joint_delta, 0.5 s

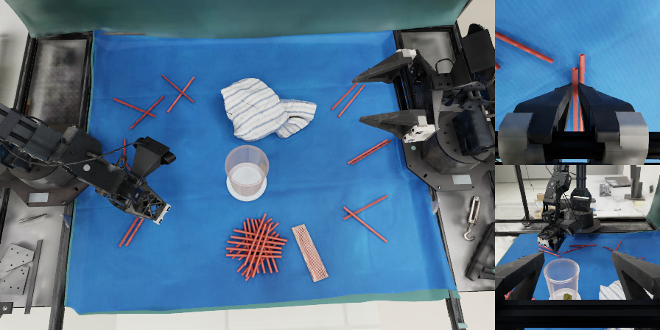R joints 2 -55 69 1 -12 -1, 0 -180 307, -1 100 -3, 100 1 -1, 68. L joints -25 -3 53 -1 39 -84, -106 257 26, -1 0 -100, -51 -86 1, 3. Camera -271 28 795, 32 -2 -95, -4 -100 1

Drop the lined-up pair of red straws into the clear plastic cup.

L503513502500497499539
